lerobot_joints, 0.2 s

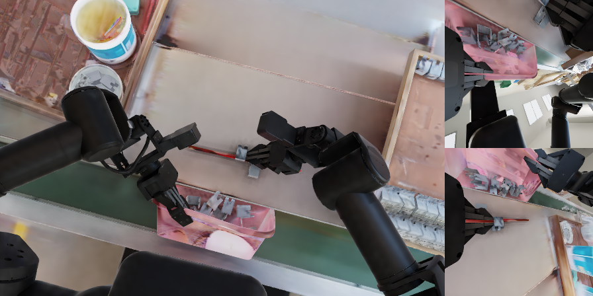R joints -22 -32 47 -99 1 37 66, 338 -42 27, -19 63 -75, 97 2 -23, 6. L joints -22 48 -50 -113 46 64 -62, 170 65 101, -59 -72 -38, -53 -1 85, 3. Camera 169 -15 1111, 16 4 -99, 27 -96 0
{"right_j1.pos": -22.2, "right_j2.pos": -32.1, "right_j3.pos": 46.7, "right_j4.pos": -98.7, "right_j5.pos": 1.0, "right_j6.pos": 37.2, "right_j7.pos": 65.6, "right_grip.pos": 6, "left_j1.pos": -21.6, "left_j2.pos": 48.2, "left_j3.pos": -50.2, "left_j4.pos": -113.3, "left_j5.pos": 46.0, "left_j6.pos": 64.1, "left_j7.pos": -62.5, "left_grip.pos": 3}

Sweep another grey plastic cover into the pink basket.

{"right_j1.pos": -18.4, "right_j2.pos": -33.5, "right_j3.pos": 45.9, "right_j4.pos": -103.5, "right_j5.pos": 1.2, "right_j6.pos": 40.2, "right_j7.pos": 66.7, "right_grip.pos": 0, "left_j1.pos": -21.6, "left_j2.pos": 48.2, "left_j3.pos": -50.2, "left_j4.pos": -113.3, "left_j5.pos": 46.0, "left_j6.pos": 64.1, "left_j7.pos": -62.5, "left_grip.pos": 0}
